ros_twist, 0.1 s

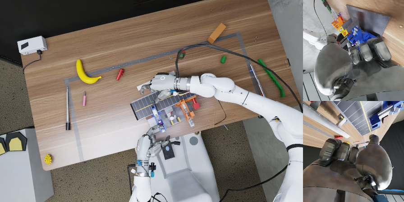R 526 72 162, -23 46 -86, -86 -50 -3, 53, tips -68 -134 231, -66 -198 231, -28 -145 132, -7 -147 129, 13 -153 122. L 343 48 160, 18 -89 -41, 90 31 -29, 46, tips -71 140 219, -72 197 221, -33 152 123, -12 154 120, 8 159 113. Camera 404 98 1133, 10 -3 -99, -28 -96 0

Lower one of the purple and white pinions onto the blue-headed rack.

right_twist: {linear: {x: 0.031, y: -0.003, z: -0.058}, angular: {x: -0.06, y: 0.02, z: 0.01}}
right_gripper: {position: 0.055}
right_thumb: {thumb_x: 0.000, thumb_y: 0.000, thumb_z: 0.000}
right_index: {index_x: 0.000, index_y: 0.000, index_z: 0.000}
right_middle: {middle_x: 0.000, middle_y: 0.000, middle_z: 0.000}
right_ring: {ring_x: 0.000, ring_y: 0.000, ring_z: 0.000}
right_little: {little_x: 0.000, little_y: 0.000, little_z: 0.000}
left_twist: {linear: {x: 0.003, y: -0.003, z: -0.008}, angular: {x: 0.00, y: 0.00, z: 0.00}}
left_gripper: {position: 0.048}
left_thumb: {thumb_x: 0.000, thumb_y: 0.000, thumb_z: 0.000}
left_index: {index_x: 0.000, index_y: 0.000, index_z: 0.000}
left_middle: {middle_x: 0.000, middle_y: 0.000, middle_z: 0.000}
left_ring: {ring_x: 0.000, ring_y: 0.000, ring_z: 0.000}
left_little: {little_x: 0.000, little_y: 0.000, little_z: 0.000}
